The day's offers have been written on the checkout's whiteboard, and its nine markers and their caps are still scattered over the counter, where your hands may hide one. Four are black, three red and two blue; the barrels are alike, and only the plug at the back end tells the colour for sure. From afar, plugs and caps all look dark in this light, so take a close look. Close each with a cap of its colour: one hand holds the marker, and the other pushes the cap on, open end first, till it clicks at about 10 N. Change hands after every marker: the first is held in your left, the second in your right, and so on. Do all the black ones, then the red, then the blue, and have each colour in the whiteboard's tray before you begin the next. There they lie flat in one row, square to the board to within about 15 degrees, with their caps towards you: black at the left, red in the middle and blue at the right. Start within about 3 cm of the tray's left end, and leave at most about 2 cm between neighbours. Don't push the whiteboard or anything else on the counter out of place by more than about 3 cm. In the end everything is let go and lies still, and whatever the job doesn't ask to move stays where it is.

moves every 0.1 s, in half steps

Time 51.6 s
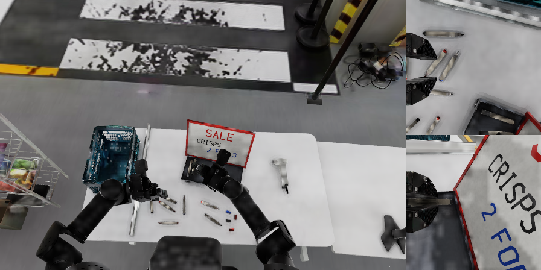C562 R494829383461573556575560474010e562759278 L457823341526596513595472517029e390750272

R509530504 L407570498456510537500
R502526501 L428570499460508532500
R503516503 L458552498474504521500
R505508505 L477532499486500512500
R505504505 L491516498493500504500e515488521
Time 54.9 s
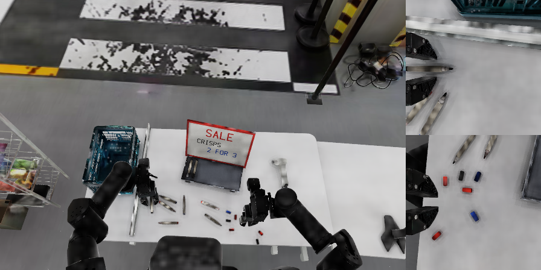C562 R555827308494599487600507504015e605740262 L441846340503598482599500514030e410744294

R582542396468476487500
R574548406468476487500
R544542444475482492500
R520536473482488494500e482502535
R507520494493496498500e490494527
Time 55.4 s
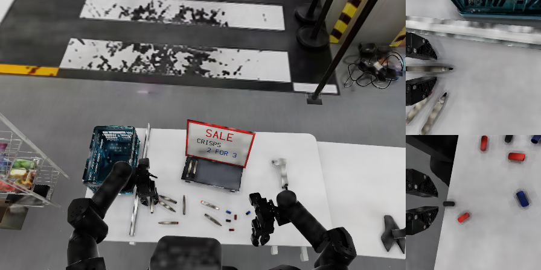C562 R567837292505594466598501518015e603740265 L441846340503598482599500514030e410744294

R506504501
hold
hold
hold
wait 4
R497508505500500500515
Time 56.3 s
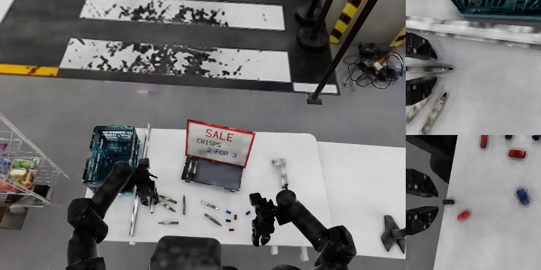C562 R568838292506594466598501518017e603739266 L441846340503598482599500514030e410744294

R496518509500500500515
R498532509500500500511
R500542508
R499532504e484506520
R499522496e492498516
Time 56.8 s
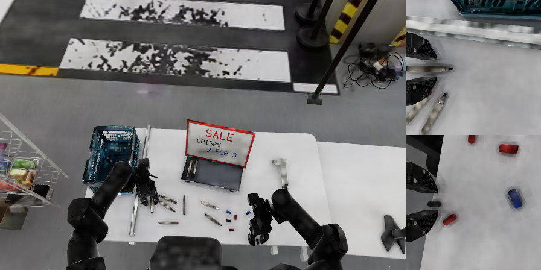C562 R567845294505594466598502518029e599742269 L441846340503598482599500514030e410744294

R506510501
R504504499
hold
hold
R500500500500500498471 L502502500502500501470
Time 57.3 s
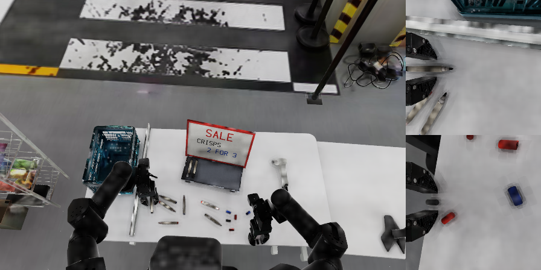C562 R568846294506594466598500518025e599742270 L441846341502598483599500514025e410745294

R500500500500500498471 L502502500502500501470
R498502499498500500480 L503504495500500498479
R501502498498498500490 L501502494500500498491
R501484498500498500490 L497486497500500500491
R501470498500500500490e521476501 L499472496500500502491
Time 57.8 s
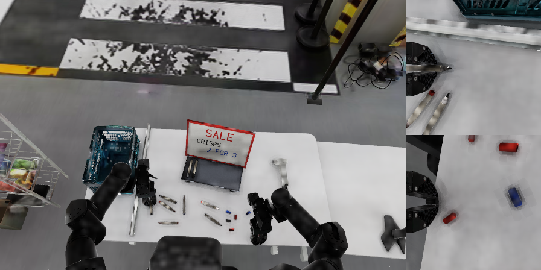C562 R567844294505594466598501518011e600740270 L441844340502598482599500514010e407745292

R483432514508498517490e543454490 L518440498506510484491
R464402531518494533490 L539420493511522469491
R432400560527492545490 L569434479520534456491
R409414573531490550490 L605458466526540446491
R393426577533490552490 L616478451530542447491
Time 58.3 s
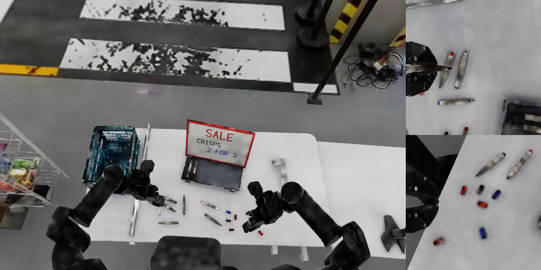C562 R551823307472595484591531527011e608732266 L458832335533594493593466487010e396745283

R392434580535492549490 L617484455535538450491
R386444581538494548490 L625488453539536449491
R381450580540494548490e502512481 L629490454542536451491
R376460573543494549490 L628490453546534452491
R375468569545496551490 L627490455550530453491
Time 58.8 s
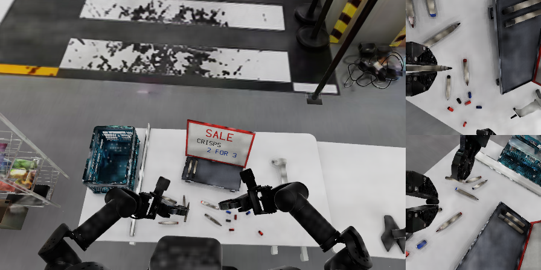C562 R521809330433573515569553548011e608735261 L489830326571570510561446442010e390752268

R391490541544498547490 L601482467548524460491
R406510521544500545490 L580472483544520463491
R447526492523500525490 L544470504526510479491e513518476
R482534476502502508490 L514482507507502494491e508508492
R500514492 L501482514
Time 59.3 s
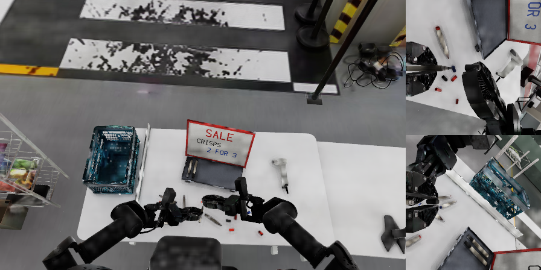C562 R505811334418549530555555562011e604744253 L502826323585551516543452424010e392756261

R501508494 L502488508
L501492504
L501492504
L501492504
L501494504
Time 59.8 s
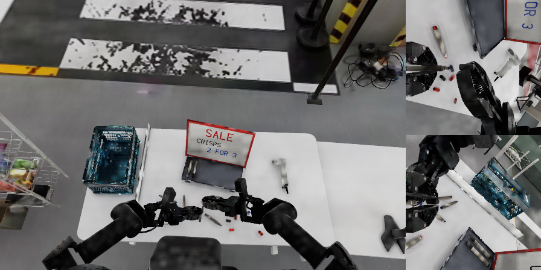C562 R505811333418549529555555562011e604744253 L503825324585550516543452423010e392756261

L501498504
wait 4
R499504496
R500508492
R499514488
R500514490
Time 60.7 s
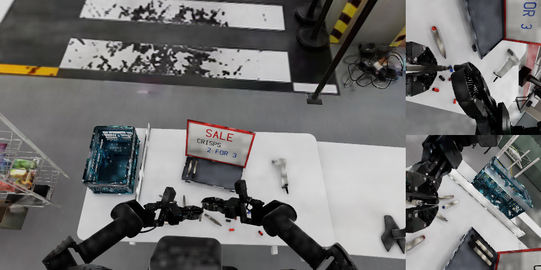C562 R505813332418549530556555562011e604745252 L503825324585550516543452423010e392756261

R497518486
R494520483
R492532475
R491538471
R491532473
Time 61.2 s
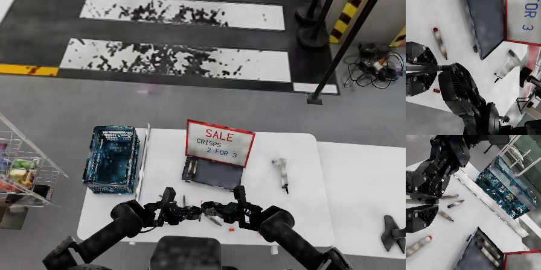C562 R504819329418548531556555562011e603747250 L502826324585551516543453423010e392756261

R494528475 L502494500
R497522478 L505490503
R499518480 L507488504
R500516482 L507488502
R500516482 L505490503
R500516482 L505490503
R500516482 L505490503
R500518482 L505492503
R499518480 L504492501
R499518480 L504492501
R499518480 L504492501
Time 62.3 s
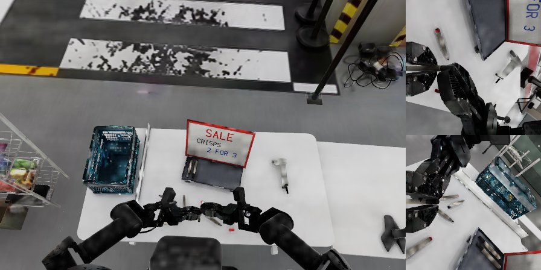C562 R503820328418547532555555563011e603747249 L502826324584551516544453423010e391756261

R499518480 L504494501
R499518480 L504494501
R499518480 L504494501
R499518480 L504494501
R499518480 L504494501
R499520480 L504494501
R499520480 L504494501
R499518480 L504494501
R499520480 L504494501
R502504491496498499507 L504494501500500498521
R506488501 L504494501500500498521
R504492501 L493494498500502500517
L474504496499500504507
R499504496506494492500 L451498483502502510500
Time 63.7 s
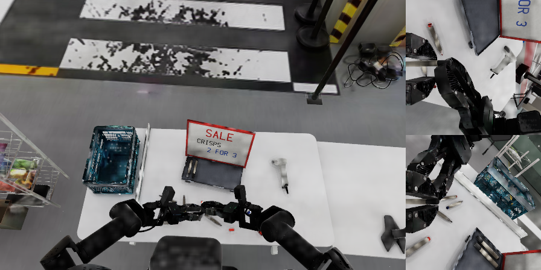C562 R504818329417547531555556562011e603747250 L503821324586548516541452423029e390755261

R500506498516490488500 L436490474505506513500
R496502515535476475500 L459516450514516523500
R492494537554466466500 L488554423518524533500
R486486555559460465500 L501556428510520524500
R485492555557458464500 L492546457504512517500
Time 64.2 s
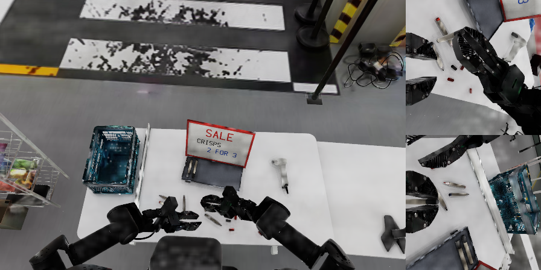C562 R504820334424557531547515587011e602746255 L500820314582557512534468412029e384750260

R488492562555458464500 L483538481501504514500
R489494566555458462500 L483530488498500511500
R490498568553456463500e471502552 L479530491498500509500
R487500567551452463500e468500553 L479530491498500509500
R492504568550452461500 L479532491496498509500
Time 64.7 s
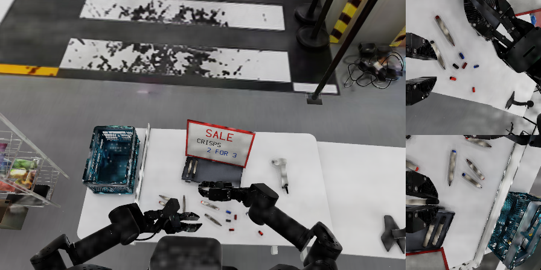C562 R501820352433567532497455589011e595745270 L500821312580559511533472410029e384750260

R494504569548452460500 L478532493496498509500
R494508569546450460500 L484524494
R494510567546448460500 L489514497
R497518563544446459500 L493508498
R498522560542446459500 L496504499
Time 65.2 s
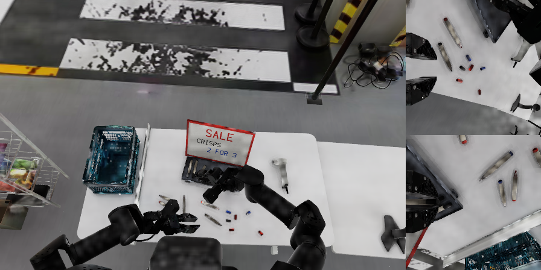C562 R499824367444576532441436549011e585741286 L498824312578562510534471411029e384750260

R501534547535454465500
R502544533530460470500
R504544516514478482500
R502534508503494495500
R504522507
